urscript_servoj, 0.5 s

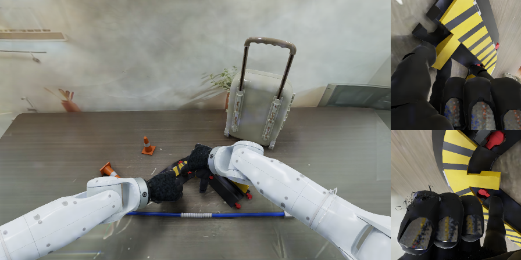R joints -53 -66 30 -76 -76 -22 17, 470 -11 26, -26 10 -96, -76 -64 14, 65, tips -20 -120 205, -13 -198 200, 3 -134 103, 12 -132 88, 23 -131 82. L joints 63 -45 -26 -94 92 -17 0, 415 92 20, 14 13 -98, 65 -76 -1, 13, tips -26 152 182, -25 165 177, -32 128 99, -19 132 92, -5 139 85. Camera 79 -11 700, 67 2 -74, 0 -100 -2
servoj([-0.9337, -1.1556, 0.5311, -1.3339, -1.3307, -0.3926, 0.2989]) # right
rq_move(70) # right
set_thumb([-0.020, -0.120, 0.205]) # right
set_index([-0.013, -0.198, 0.200]) # right
set_middle([0.003, -0.134, 0.103]) # right
set_ring([0.012, -0.132, 0.088]) # right
set_little([0.023, -0.131, 0.082]) # right
servoj([1.0984, -0.7869, -0.4548, -1.6394, 1.6026, -0.2957, 0.0004]) # left
rq_move(219) # left
set_thumb([-0.026, 0.152, 0.182]) # left
set_index([-0.025, 0.165, 0.177]) # left
set_middle([-0.032, 0.128, 0.099]) # left
set_ring([-0.019, 0.132, 0.092]) # left
set_little([-0.005, 0.139, 0.085]) # left

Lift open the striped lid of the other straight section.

servoj([-0.9334, -1.1581, 0.5292, -1.3285, -1.3323, -0.3926, 0.2982]) # right
rq_move(64) # right
set_thumb([-0.019, -0.120, 0.205]) # right
servoj([1.0344, -0.7819, -0.5344, -1.5221, 1.3245, -0.5243, 0.1242]) # left
rq_move(255) # left
set_index([-0.025, 0.166, 0.177]) # left
